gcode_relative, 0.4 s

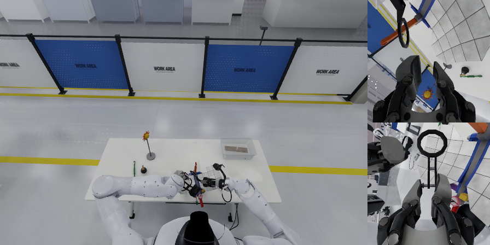R 396 -68 287, 27 90 -35, 40 -43 -81, 26. L 407 53 308, 57 -23 -79, -57 58 -58, 20. Camera -101 44 1323, 70 2 -71, 3 -100 0

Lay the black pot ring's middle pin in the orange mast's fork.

T1 G91 G1 X-2.5 Y40.1 Z-19.4 A0.0 B0.1 C0.1 S0.0
T2 G91 G1 X-0.3 Y-0.2 Z0.0 A0.0 B0.0 C0.0 S21.0
